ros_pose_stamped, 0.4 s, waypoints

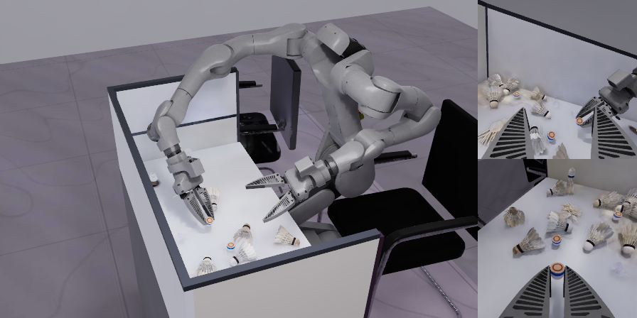R 491 127 73, -27 57 -78, 90 44 2, 24. L 362 246 197, 94 -3 -33, 8 -95 31, 119. Camera 846 1424 1231, -28 -78 -56, -94 34 0
right_pose: {position: {x: 0.4906, y: 0.1270, z: 0.0730}, orientation: {x: -0.494, y: -0.803, z: -0.182, w: 0.278}}
right_gripper: {position: 0.0240}
left_pose: {position: {x: 0.3624, y: 0.2457, z: 0.1974}, orientation: {x: 0.806, y: 0.122, z: 0.569, w: 0.106}}
left_gripper: {position: 0.1186}

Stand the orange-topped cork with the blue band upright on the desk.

right_pose: {position: {x: 0.4820, y: 0.1152, z: 0.0551}, orientation: {x: -0.507, y: -0.731, z: -0.269, w: 0.368}}
right_gripper: {position: 0.0197}
left_pose: {position: {x: 0.3623, y: 0.2459, z: 0.1971}, orientation: {x: 0.806, y: 0.122, z: 0.569, w: 0.106}}
left_gripper: {position: 0.1184}
